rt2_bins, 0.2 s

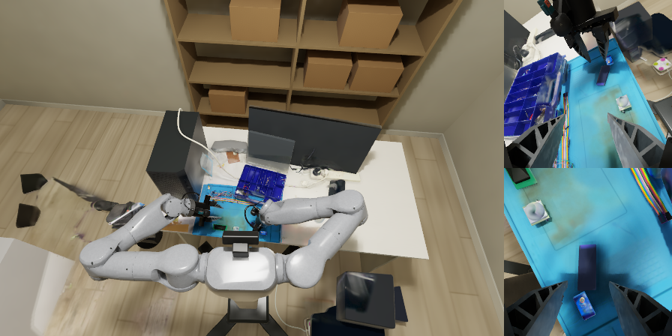R 278 -60 61, 14 22 -97, 82 -57 -1, 41. L 302 124 156, 15 -76 -63, -86 21 -46, 43. Camera -170 -42 1329, 52 1 -85, 1 -100 -1

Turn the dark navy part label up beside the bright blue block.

0 128 128 128 128 128 128 126 128 128 128 128 128 128 126
